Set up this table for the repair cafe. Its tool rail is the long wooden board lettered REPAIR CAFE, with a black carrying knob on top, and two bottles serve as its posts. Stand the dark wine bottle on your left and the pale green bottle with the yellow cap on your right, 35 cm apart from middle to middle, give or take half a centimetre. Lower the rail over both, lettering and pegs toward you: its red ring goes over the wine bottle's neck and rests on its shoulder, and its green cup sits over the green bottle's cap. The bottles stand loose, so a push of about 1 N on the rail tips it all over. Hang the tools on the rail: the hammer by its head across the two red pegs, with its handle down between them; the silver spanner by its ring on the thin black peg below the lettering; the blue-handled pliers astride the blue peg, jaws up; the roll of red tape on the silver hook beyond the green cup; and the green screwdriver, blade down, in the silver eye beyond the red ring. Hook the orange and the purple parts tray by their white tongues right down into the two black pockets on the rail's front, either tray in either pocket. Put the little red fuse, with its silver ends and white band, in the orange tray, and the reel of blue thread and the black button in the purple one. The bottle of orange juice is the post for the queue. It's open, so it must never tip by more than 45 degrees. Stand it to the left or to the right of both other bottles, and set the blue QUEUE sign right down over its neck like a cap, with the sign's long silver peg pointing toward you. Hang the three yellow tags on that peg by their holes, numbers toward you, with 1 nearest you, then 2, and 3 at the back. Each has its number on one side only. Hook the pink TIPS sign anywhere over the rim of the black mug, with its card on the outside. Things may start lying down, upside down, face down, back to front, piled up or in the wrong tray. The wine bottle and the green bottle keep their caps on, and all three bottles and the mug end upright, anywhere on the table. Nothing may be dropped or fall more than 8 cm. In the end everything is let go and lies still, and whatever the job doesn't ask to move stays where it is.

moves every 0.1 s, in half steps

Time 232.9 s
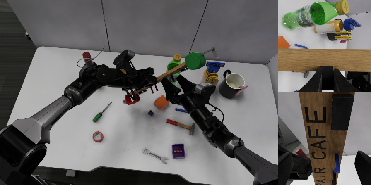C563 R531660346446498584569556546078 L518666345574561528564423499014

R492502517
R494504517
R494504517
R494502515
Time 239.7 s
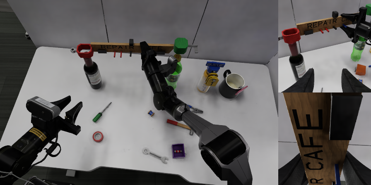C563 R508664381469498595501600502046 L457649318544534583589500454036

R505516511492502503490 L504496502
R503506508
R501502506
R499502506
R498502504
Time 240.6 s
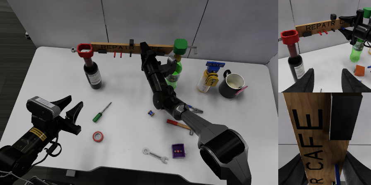C563 R508665382469500595500600500046 L458648318544534583588499453036

hold
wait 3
R498502500
R498506500
R498508500
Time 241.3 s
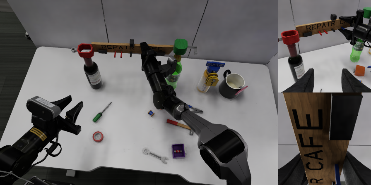C563 R508666382469500595500600500046 L458649319544534583588499453036

R498510500
R500506500
hold
R502500498
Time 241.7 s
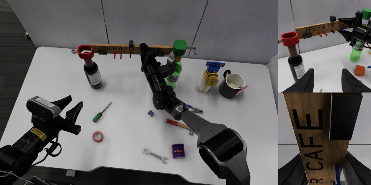C563 R508667382469501595500600499046 L458649319544534583588499453036

R502502500
R502504500
R502506498
R502508498
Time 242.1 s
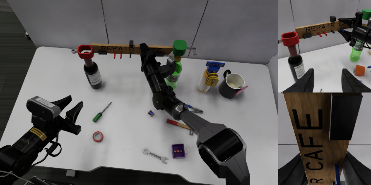C563 R508667383469500595500600500046 L458649319544534583588499453036

R502510498
R502514498
R502520498
R502520498
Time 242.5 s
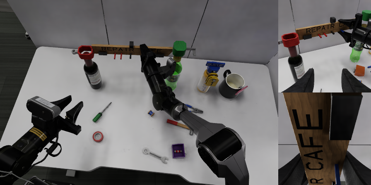C563 R508669383469500595500600500046 L458648319544534583588499453036

R502516498
R502510498
R502504498
hold
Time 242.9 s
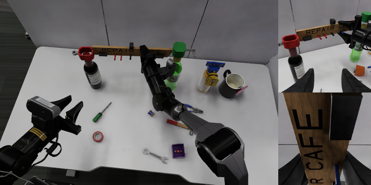C563 R508670383469500595500600500046 L458648319544534583588499453036

hold
hold
hold
hold
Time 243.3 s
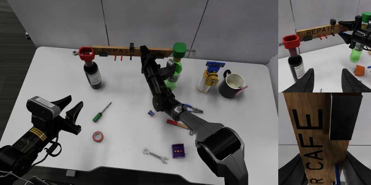C563 R508671382470500595500600500046 L458648319544534583588499453036

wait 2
R500502500
R500504500
R500504500
hold
R500510500
R500516502
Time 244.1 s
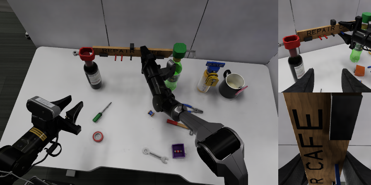C563 R508671382470500595500600500046 L458648319544534583588499453036

R498522500
R498524500
R500518500
R500512500
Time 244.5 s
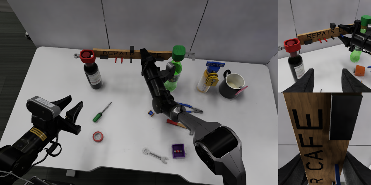C563 R508675382470500595500600500046 L458648319544534583588499453036

R500508500
R500506500
R500506500
R500506500
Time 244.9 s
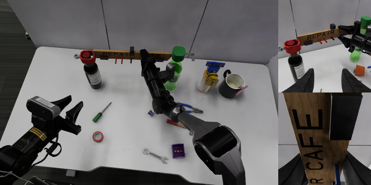C563 R508676382470500595500600500046 L458648319544534583588499453036

R500506500
R500508500
R500510502
R500514502
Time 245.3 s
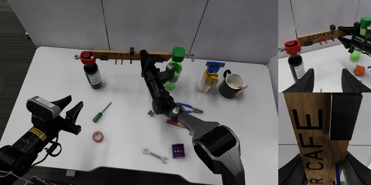C563 R508677382469500595500600500046 L458648319544534583588499453036

R500514502
R500514500
R500510500
R502504500
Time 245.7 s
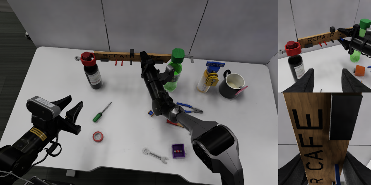C563 R508679382470500595500600500046 L458648319544534583588499453036

hold
hold
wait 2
R500502502500498500490
hold
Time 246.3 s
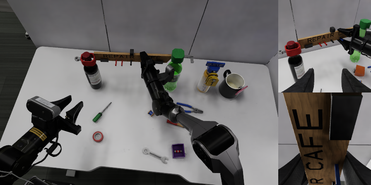C563 R508679382469500595500600500046 L458648319544534583588499453036

hold
R500504502
R500516502
R502528502
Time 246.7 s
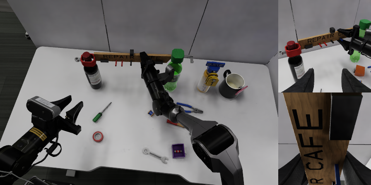C563 R508680382469500595500600500046 L458648319544534583588499453036

R502528502
R502524500
R500512500
hold
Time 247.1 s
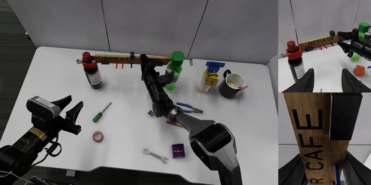C563 R508684382469500595500600500046 L458648319544534583588499453036

R498502500500500498539
R500502500500500498540
R498504500500500498527
R498506500498500498507
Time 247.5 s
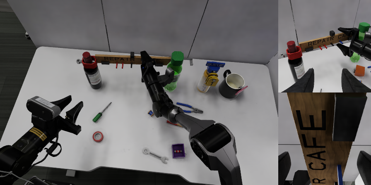C563 R508683382469499595500600501084 L458648319544534583588499453036

R498506498
R498506500
R498504500
R499506494
R500508486
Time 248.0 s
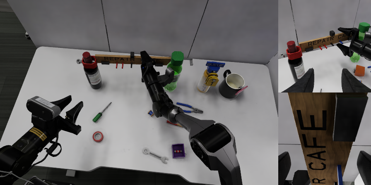C563 R509683382469499595501600501084 L458648319544534583588499453036

R502508482
R506506479
R504500479
R503496477
